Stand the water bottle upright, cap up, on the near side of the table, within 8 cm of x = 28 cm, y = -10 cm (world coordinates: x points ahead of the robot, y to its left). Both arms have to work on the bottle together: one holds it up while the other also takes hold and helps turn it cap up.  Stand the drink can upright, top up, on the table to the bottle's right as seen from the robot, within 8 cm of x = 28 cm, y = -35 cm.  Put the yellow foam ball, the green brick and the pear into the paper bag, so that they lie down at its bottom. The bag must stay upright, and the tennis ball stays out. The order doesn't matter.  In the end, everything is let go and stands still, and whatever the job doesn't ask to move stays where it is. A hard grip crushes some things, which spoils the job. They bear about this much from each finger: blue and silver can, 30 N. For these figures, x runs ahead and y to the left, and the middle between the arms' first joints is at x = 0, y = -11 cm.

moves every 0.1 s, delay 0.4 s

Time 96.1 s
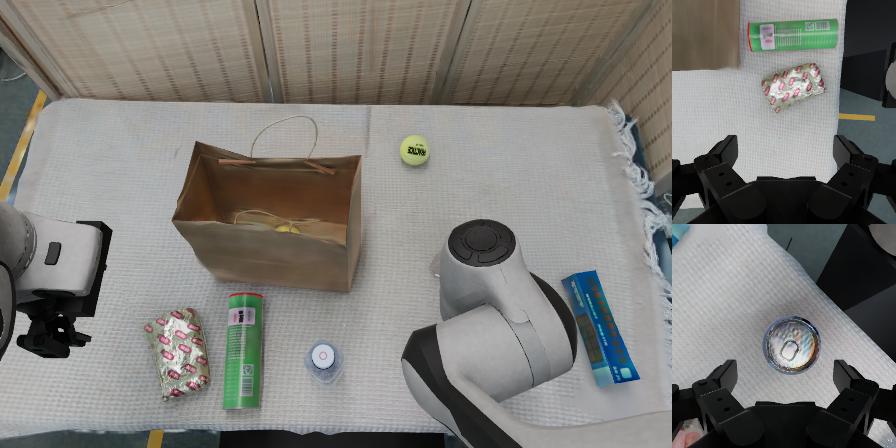C567 R556693275519596479428499430085e564560196 L424646285500600500498500400085e445567167

R495495494
R496495494
R496495494
R496495494
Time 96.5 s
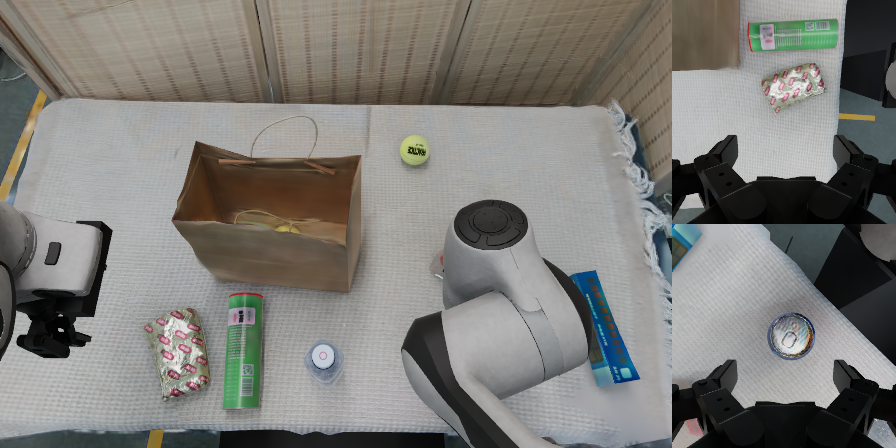C567 R554684277519596480428500430085e566560190 L424646285500600500498500400085e445567167

R496495495
R498495497
R500497498
R501498499
hold
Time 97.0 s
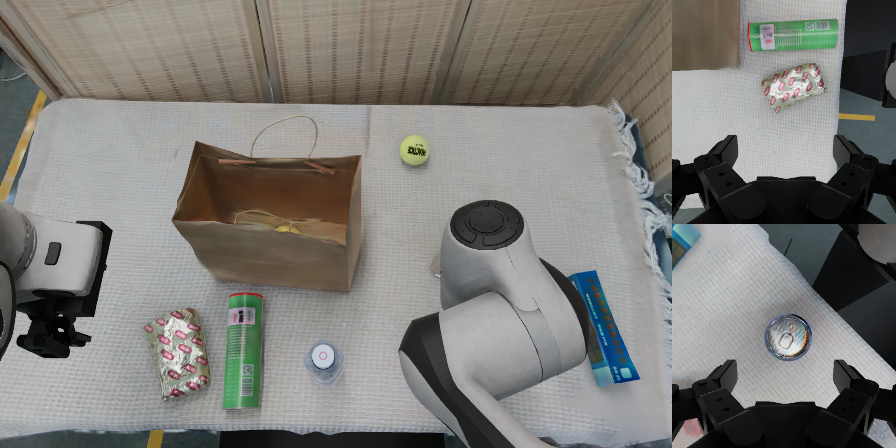C567 R553684276519596479429499430085e567560190 L424646285500600500498500400085e445567167

R501502499
R500502499
R500502499
R500502499
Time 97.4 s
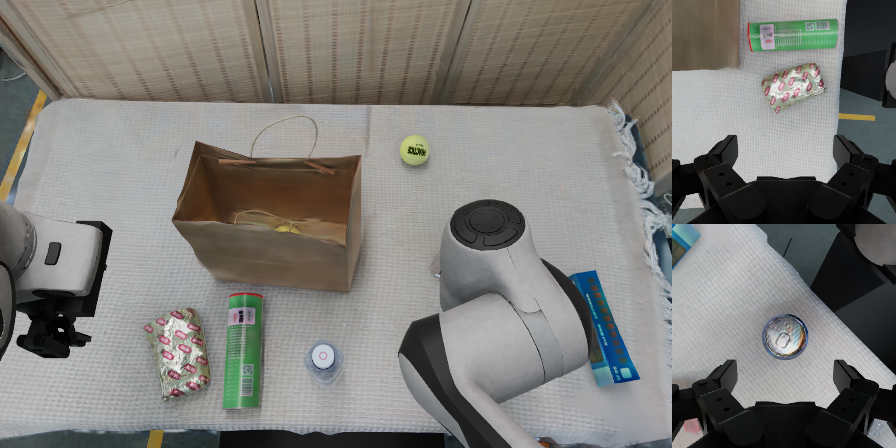C567 R553683275519596480429499430085e567560189 L424646285500600500498500400085e445567167

R500502499
R500502499
R501502499
hold
hold
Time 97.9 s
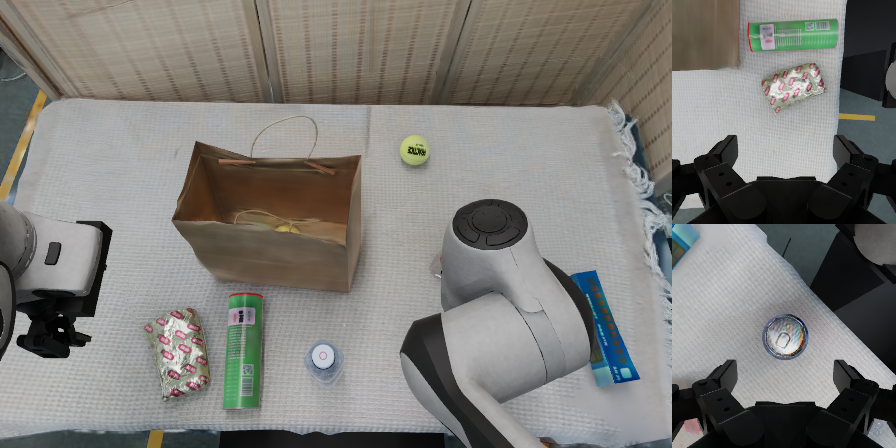C567 R553683275518596480429499430085e568560188 L424646285500600500498500400085e445567167

hold
hold
hold
hold
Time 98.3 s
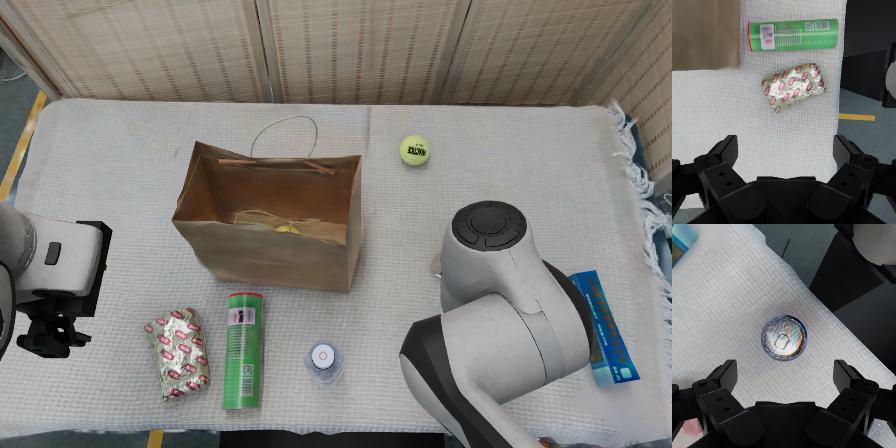C567 R553683275518596479428499430085e568560188 L424646285500600500498500400085e445567167

hold
hold
hold
hold
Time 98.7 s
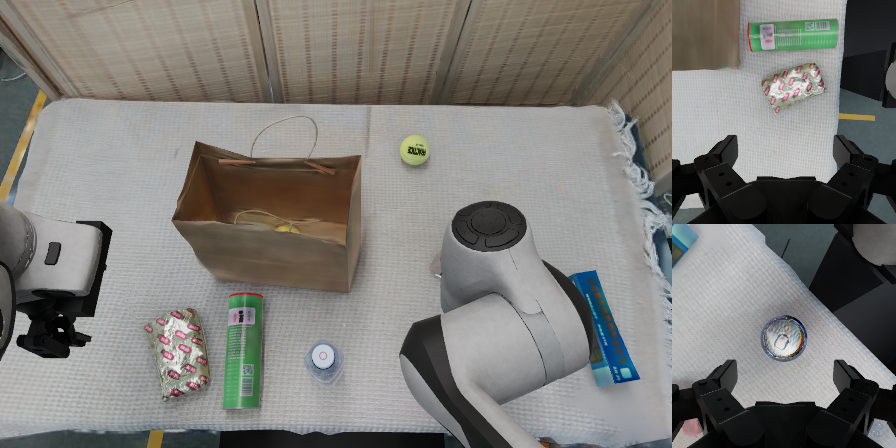C567 R553683275518596479428499430085e568560188 L424646285500600500498500400085e445567167

hold
hold
hold
hold
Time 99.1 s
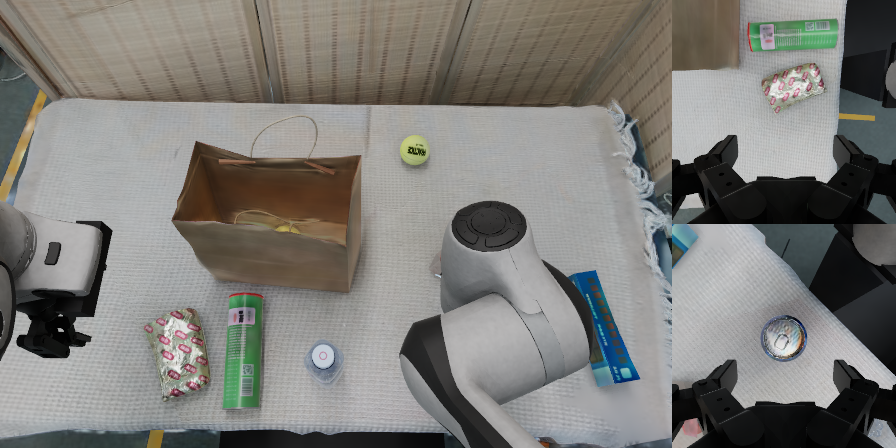C567 R553683275518596479428499430085e568560188 L424646285500600500498500400085e445567167

hold
hold
hold
hold
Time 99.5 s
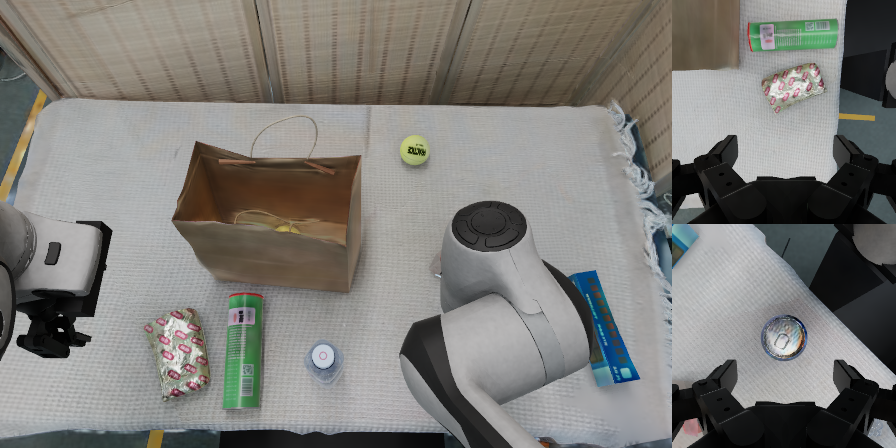C567 R553683275518596479428499430085e568560188 L424646285500600500498500400085e445567167

done
